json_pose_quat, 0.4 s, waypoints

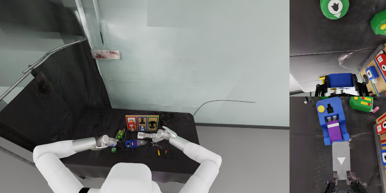R 431 -51 99, 12 48 -87, 99 3 15, 19. L 398 115 107, 27 -52 -81, 96 23 17, 54. Camera -41 -64 1186, 67 5 -74, 8 -100 1
{"right": {"position": [0.431, -0.051, 0.099], "rotation": [0.126, -0.658, -0.708, -0.225], "gripper": 0.019}, "left": {"position": [0.398, 0.115, 0.107], "rotation": [0.284, 0.609, 0.731, -0.119], "gripper": 0.054}}

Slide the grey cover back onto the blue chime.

{"right": {"position": [0.430, -0.049, 0.097], "rotation": [0.126, -0.627, -0.737, -0.218], "gripper": 0.005}, "left": {"rotation": [0.284, 0.609, 0.731, -0.118], "gripper": 0.040}}
